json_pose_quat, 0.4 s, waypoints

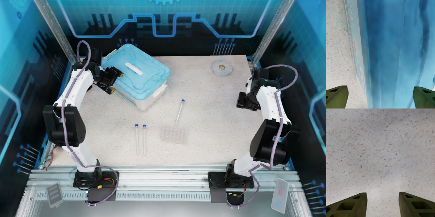R 318 -389 133, 24 -8 -97, -25 -97 1, 30. L 424 227 181, 40 -37 -84, 65 -53 54, 65. Camera -169 0 953, 50 0 -87, 0 -100 0
{"right": {"position": [0.318, -0.389, 0.133], "rotation": [0.023, 0.984, -0.124, 0.123], "gripper": 0.030}, "left": {"position": [0.424, 0.227, 0.181], "rotation": [0.261, 0.869, 0.408, 0.105], "gripper": 0.065}}

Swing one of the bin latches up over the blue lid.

{"right": {"position": [0.327, -0.353, 0.138], "rotation": [-0.047, 0.975, -0.156, 0.152], "gripper": 0.089}, "left": {"position": [0.410, 0.233, 0.219], "rotation": [0.255, 0.872, 0.407, 0.094], "gripper": 0.066}}
